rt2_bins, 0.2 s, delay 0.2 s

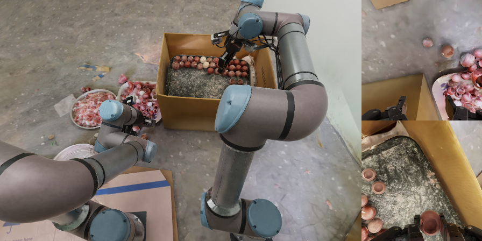R 629 -209 389, -12 25 -96, -74 62 26, 31. L 473 157 230, 38 -29 -88, 43 90 -11, 62. Camera -80 14 1112, 52 -2 -85, -6 -100 -2

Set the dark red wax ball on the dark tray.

0 133 126 107 125 126 128 255 131 134 95 138 142 133 77
